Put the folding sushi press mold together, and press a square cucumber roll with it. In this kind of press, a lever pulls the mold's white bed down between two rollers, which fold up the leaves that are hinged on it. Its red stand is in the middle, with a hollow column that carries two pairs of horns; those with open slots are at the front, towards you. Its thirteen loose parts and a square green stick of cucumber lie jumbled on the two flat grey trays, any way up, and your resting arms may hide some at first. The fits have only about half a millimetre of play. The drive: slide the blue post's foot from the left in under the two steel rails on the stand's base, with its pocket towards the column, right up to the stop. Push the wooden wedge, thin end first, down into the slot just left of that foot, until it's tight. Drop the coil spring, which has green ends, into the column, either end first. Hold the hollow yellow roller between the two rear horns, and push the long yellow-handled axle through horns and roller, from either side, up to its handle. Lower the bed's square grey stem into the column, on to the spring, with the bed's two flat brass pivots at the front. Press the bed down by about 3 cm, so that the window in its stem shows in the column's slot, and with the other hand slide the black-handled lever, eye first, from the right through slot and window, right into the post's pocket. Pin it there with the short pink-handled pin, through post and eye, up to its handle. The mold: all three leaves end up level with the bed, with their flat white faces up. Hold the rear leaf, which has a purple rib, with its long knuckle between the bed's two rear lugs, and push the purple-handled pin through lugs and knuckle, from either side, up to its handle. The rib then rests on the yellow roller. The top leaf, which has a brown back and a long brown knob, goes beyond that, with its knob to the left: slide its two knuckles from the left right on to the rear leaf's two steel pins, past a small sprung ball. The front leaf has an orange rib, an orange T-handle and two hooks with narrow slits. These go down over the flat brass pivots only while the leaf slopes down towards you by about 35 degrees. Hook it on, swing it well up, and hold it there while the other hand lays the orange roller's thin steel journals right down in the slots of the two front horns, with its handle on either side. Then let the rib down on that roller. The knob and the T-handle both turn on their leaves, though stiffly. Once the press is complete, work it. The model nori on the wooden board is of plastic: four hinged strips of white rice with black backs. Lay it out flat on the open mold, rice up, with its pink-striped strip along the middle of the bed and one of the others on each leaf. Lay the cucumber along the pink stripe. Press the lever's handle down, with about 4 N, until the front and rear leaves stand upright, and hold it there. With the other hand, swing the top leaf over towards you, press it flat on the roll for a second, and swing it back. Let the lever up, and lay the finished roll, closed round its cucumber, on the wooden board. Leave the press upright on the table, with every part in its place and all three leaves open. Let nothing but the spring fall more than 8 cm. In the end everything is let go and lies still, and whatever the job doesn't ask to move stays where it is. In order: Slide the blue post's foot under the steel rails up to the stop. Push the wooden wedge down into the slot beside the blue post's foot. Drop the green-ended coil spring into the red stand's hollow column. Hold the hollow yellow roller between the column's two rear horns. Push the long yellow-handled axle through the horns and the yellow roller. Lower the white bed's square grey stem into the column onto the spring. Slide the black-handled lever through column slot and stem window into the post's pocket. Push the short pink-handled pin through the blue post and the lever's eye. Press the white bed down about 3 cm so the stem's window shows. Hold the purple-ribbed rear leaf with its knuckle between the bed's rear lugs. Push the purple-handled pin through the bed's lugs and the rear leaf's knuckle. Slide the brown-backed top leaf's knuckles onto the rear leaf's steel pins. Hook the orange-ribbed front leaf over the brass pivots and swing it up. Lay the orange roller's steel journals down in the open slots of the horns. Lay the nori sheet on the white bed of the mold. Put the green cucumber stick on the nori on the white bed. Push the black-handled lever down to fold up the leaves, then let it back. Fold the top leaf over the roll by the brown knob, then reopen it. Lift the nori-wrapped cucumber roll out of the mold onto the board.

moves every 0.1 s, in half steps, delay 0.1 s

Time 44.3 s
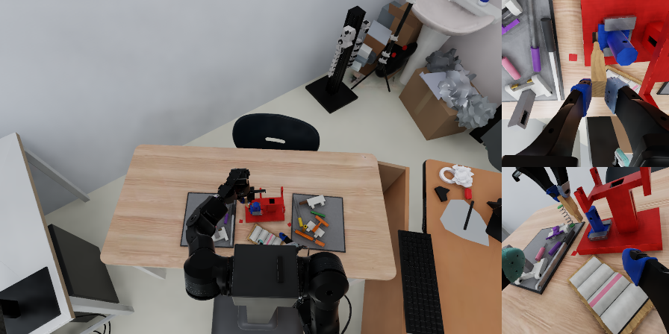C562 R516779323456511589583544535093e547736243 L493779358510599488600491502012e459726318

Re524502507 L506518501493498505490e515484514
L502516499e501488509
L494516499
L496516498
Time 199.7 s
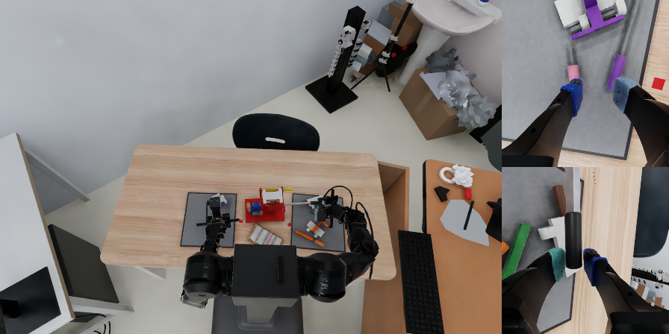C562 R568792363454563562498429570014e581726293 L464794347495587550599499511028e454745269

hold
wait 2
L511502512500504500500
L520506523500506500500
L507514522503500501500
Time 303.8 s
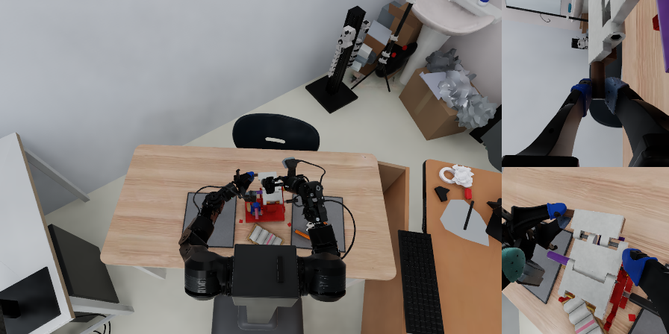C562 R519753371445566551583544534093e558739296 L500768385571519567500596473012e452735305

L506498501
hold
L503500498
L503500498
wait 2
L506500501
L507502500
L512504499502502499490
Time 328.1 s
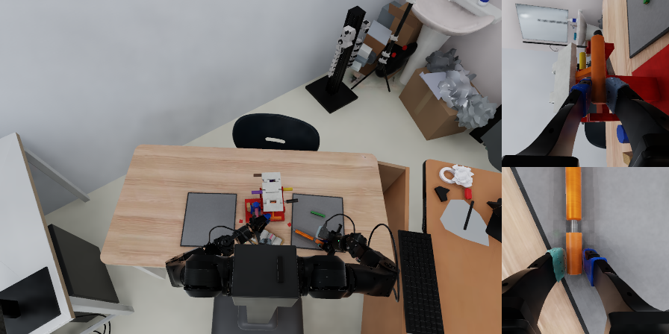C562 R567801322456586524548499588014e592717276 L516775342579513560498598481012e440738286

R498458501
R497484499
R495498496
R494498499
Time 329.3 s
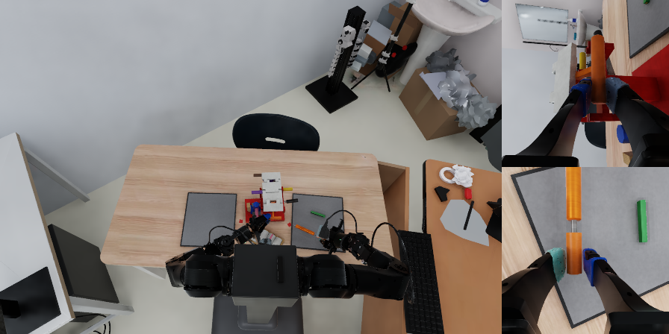C562 R567791326458582538542480589014e596710273 L516775342579513560498598481012e440738286

R497478517533488492490
R497478517532486493490
R497478517530486491490
R497478517532488490490
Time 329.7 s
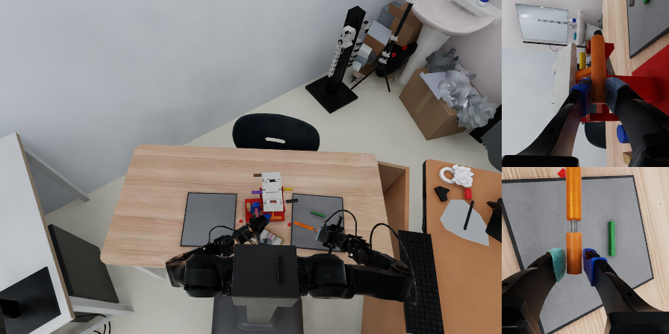C562 R566786330458573553532457584014e596708272 L516775342579513560498598481012e440738286

R497478517533488492490
R497480517532488493490
R500482517530490491490
R500484517532490490490
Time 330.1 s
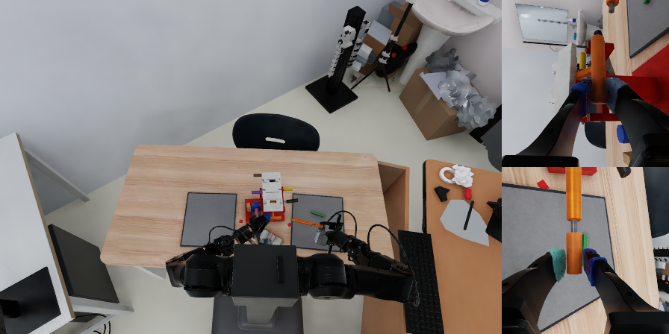C562 R565781334456561566522436574014e596708272 L516775342579513560498598481012e440738286

R497482517533490492490
R498480518533490492490
R499478523532490490490
R499478523532490490490
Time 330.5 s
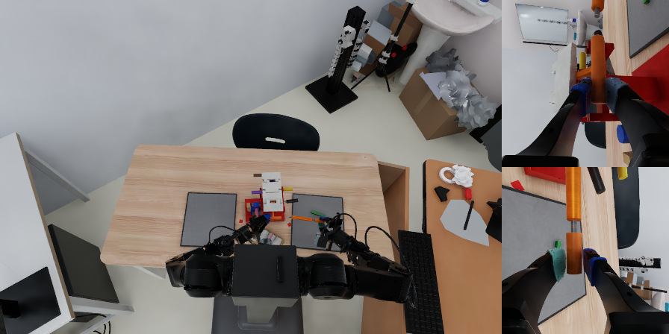C562 R564777338454547575513419558014e596709271 L516775342579513560498598481012e440738286

R499478523533490492490
R500476524536490492490
R500476524535490491490
R500486522529492492490
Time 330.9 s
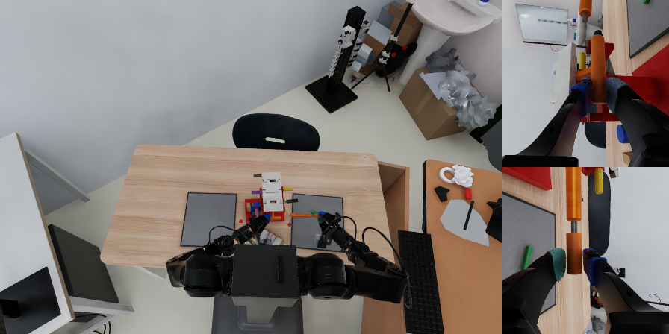C562 R563772342450531581504408538014e594713272 L516775342579513560498598481012e440738286

R501494519523494494490
R503500512512498497490
R506498508e494512495
R503498505e495508493
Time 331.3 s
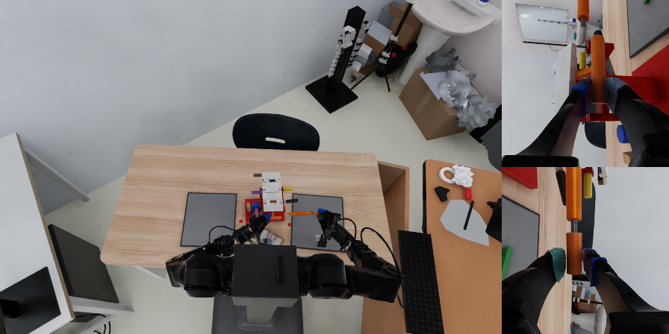C562 R562771344447522582499403526014e592716272 L516775342579513560498598481012e440738286

hold
R499504498
hold
hold
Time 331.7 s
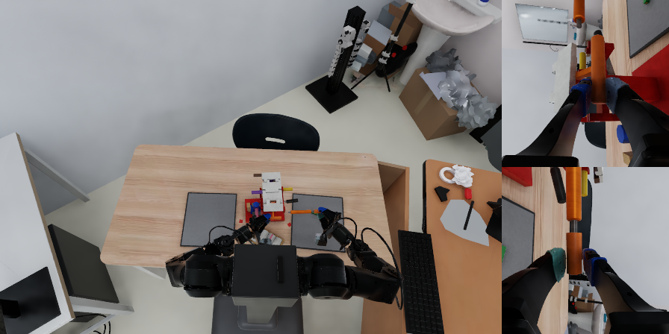C562 R563770345447521582500403525014e592717272 L516775342579513560498598481012e440738286

L502506499502498499490
L502512499
L502516499
L500510500
L502504499
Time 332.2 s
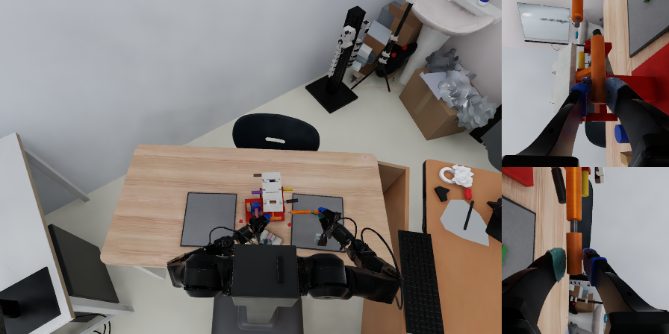C562 R563771345447522582499403525014e592717272 L516776342578512561499598483012e441739286

hold
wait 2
L502502503502500499490
L502502506503498498490
L500500507
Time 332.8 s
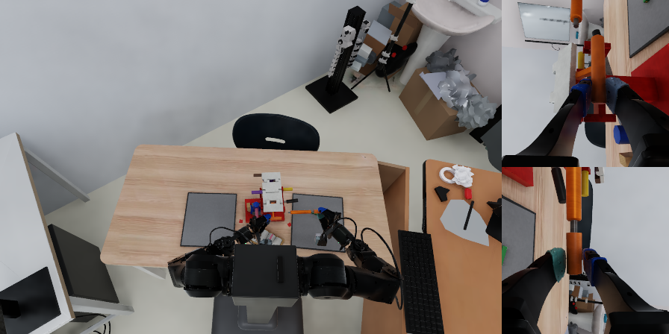C562 R563771345447522582499403525014e592717272 L516776343578511561500599483012e442739286

hold
hold
hold
L499504503
L500510500
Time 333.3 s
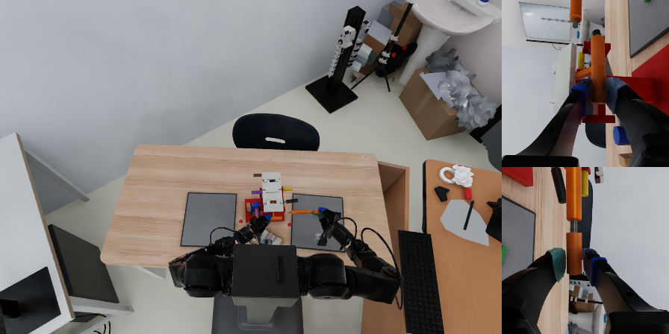C562 R563771345447522582499403525014e592717272 L517777343578510562500599483012e443739286

L500514500
L501514502
L499510503e514510488
L500508500e513510484
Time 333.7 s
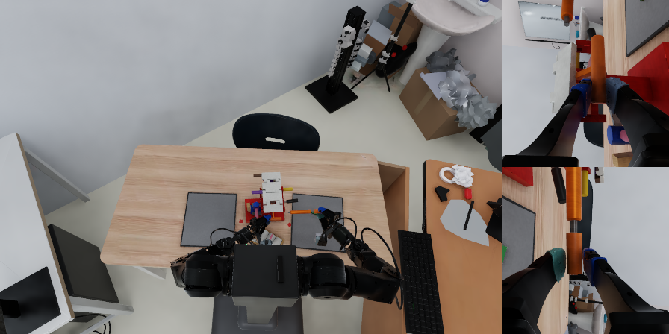C562 R563771345447522582499403525014e592717272 L516779343578510562500599484012e444740286

L499508503
L499506503
L498504501
hold
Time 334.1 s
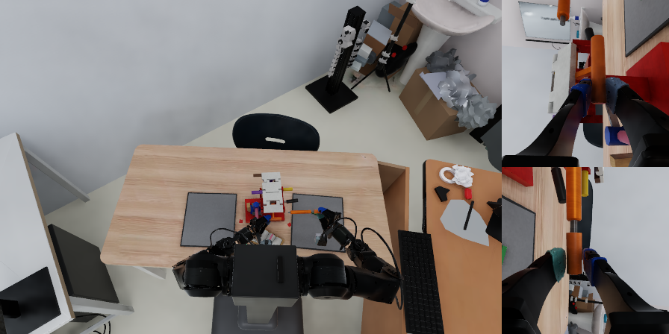C562 R563771345447522582499403525014e592717272 L517780343578510562500599484012e446741284

hold
L498500501497498499490
L497502499493498500490
L498498494483498500490
L499492491476498500490
L499486488468498500490
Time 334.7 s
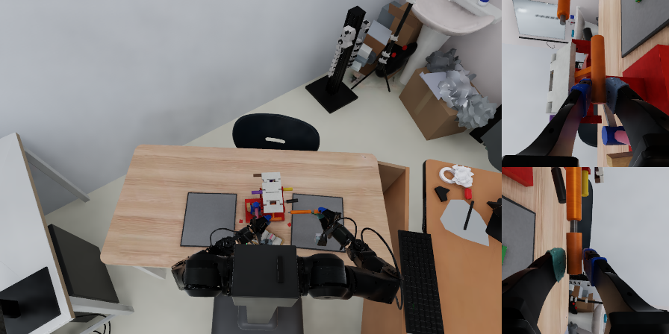C562 R563771345447522582499403525014e592717272 L517780343578514561500597477012e444741283

L500484486466500499490e479490483
L499480488464500498490e480490485
L500478490464500498490
L500470493466500499490
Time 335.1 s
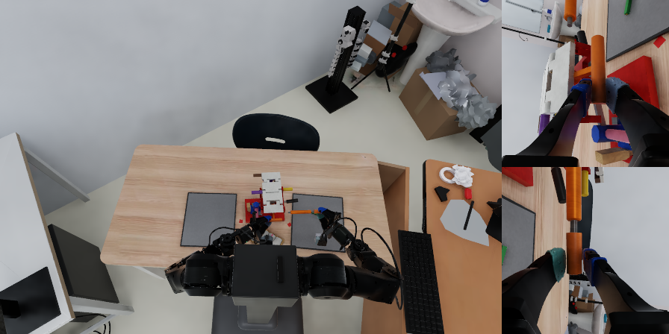C562 R563771345447522582499403525014e592717272 L517777341578529556501588453012e440739281

L500464493466500499490
L499454496467500498490
L502450499470500499490
L500448507470500499490
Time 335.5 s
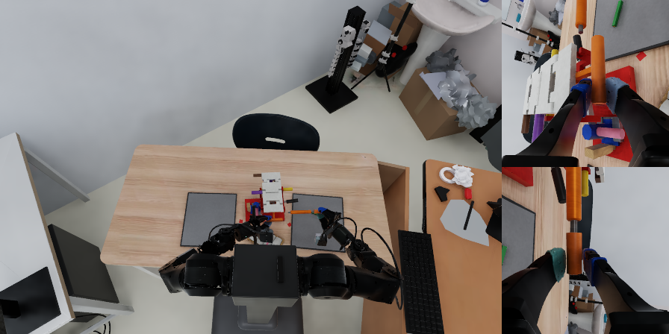C562 R563771345447522582499403525014e592717272 L517771338578542547502572431012e437736282

L499450513468502500490
L500450522470502499490
L504450527470500499490
L502460528474500498490
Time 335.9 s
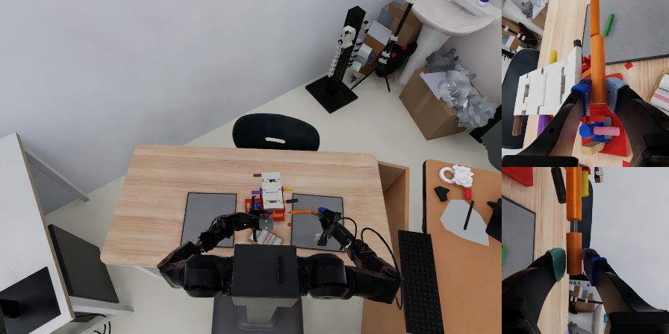C562 R563771345447522582499403525014e592717272 L517763340578553533502551414012e437735286

L499468530482500498490e497482546
L498486518490498500490e491482533
L500494510
hold
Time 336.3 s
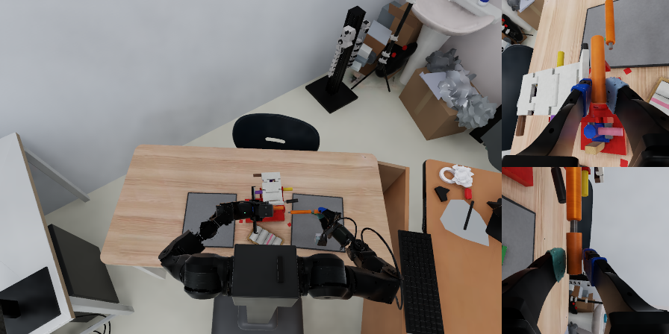C562 R563771345447522582499403525014e592717272 L517758344579555528503541409012e437734293

hold
R471504493497498499490
R445508487
R421502486498494504490
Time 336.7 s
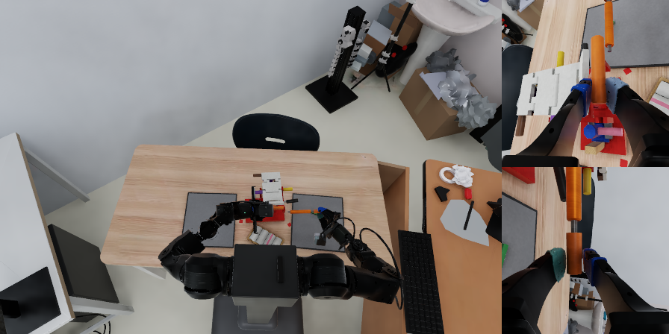C562 R561771345449523583498403526014e592717272 L517758344579555528503541409012e437734293

R421502491498496504490
R432496496
R454496497e487520487
R463494499e485520486
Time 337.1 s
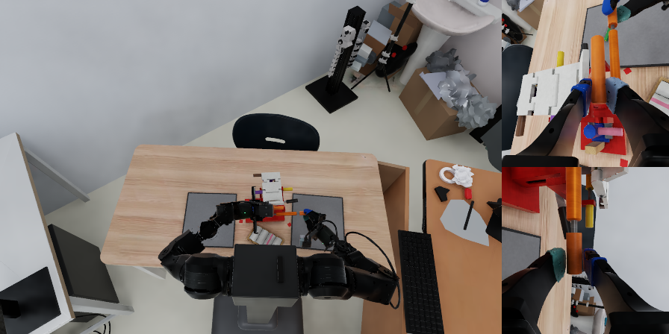C562 R548772344447524581498404527014e590720271 L517758344579555528503541409012e437734293

R470494501
R467492501
R471496500
R478496500
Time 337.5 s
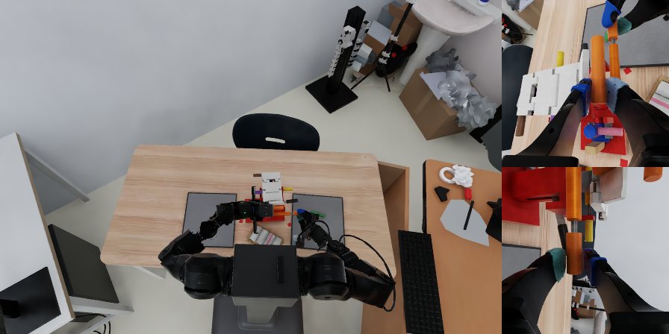C562 R542772344447524581498404527014e588723269 L517758344579555528503541409012e437733293

R483496500
R482496498
R479498497
R477496499e487514492
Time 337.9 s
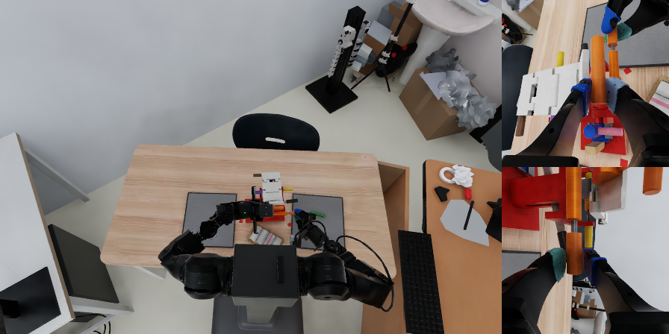C562 R539772344447524582498404527014e587724269 L517758344579555528503541409012e437733293

R480496499e489514491
R487494499
R494498499
R497498499
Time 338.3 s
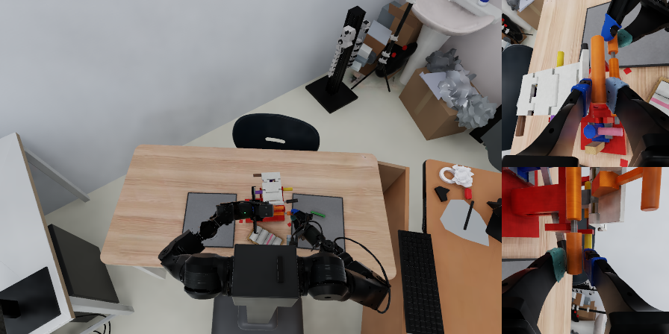C562 R537772344447524581498404527014e586726268 L517758344579555528503541409012e437733293

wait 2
R502500506
R503502512
R502500518
R502498521
